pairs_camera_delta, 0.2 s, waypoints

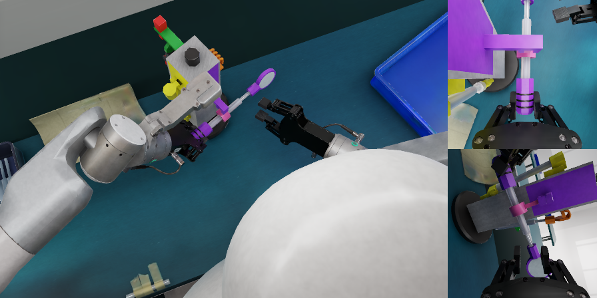R 78 -70 938, -83 -49 27, 8 -58 -81, 28. L -52 -24 934, 40 -10 91, 66 71 -22, 22. Camera 1034, 0 -27 -96

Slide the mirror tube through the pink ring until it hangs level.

R: position x=-11 y=+3 z=-4 rotation rx=-12.5 ry=-10.4 rz=+3.5 grip=+1 | L: position x=+0 y=+0 z=+0 rotation rx=+0.0 ry=-0.1 rz=+0.0 grip=-22
